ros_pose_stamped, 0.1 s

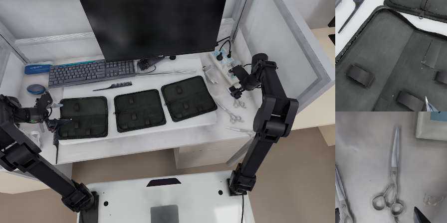R 414 -397 93, 23 12 -97, 45 -89 0, 70. L 353 402 136, 35 -65 -68, -88 -48 2, 88. Camera -82 -22 917, 46 -3 -89, -9 -100 -1
right_pose: {position: {x: 0.4143, y: -0.3974, z: 0.0926}, orientation: {x: -0.965, y: -0.228, z: -0.128, w: 0.030}}
right_gripper: {position: 0.0701}
left_pose: {position: {x: 0.3527, y: 0.4016, z: 0.1359}, orientation: {x: 0.790, y: -0.462, z: 0.343, w: 0.212}}
left_gripper: {position: 0.0878}

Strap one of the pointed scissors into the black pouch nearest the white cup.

right_pose: {position: {x: 0.4227, y: -0.4035, z: 0.0830}, orientation: {x: -0.965, y: -0.235, z: -0.112, w: 0.035}}
right_gripper: {position: 0.0688}
left_pose: {position: {x: 0.3566, y: 0.4039, z: 0.1393}, orientation: {x: 0.775, y: -0.498, z: 0.320, w: 0.219}}
